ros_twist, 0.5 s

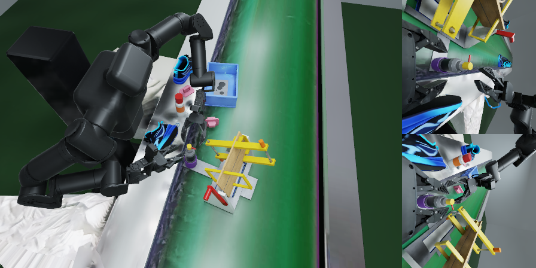R 223 -34 187, 52 77 -38, 83 -56 0, 39. L 247 56 110, -1 -85 -53, -100 0 1, 80. Camera 441 -513 1197, -13 50 -86, 97 24 -1

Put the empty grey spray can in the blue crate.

right_twist: {linear: {x: 0.000, y: 0.000, z: 0.000}, angular: {x: 0.00, y: 0.00, z: 0.00}}
right_gripper: {position: 0.038}
left_twist: {linear: {x: 0.004, y: -0.066, z: -0.043}, angular: {x: 0.01, y: -0.03, z: 0.00}}
left_gripper: {position: 0.080}
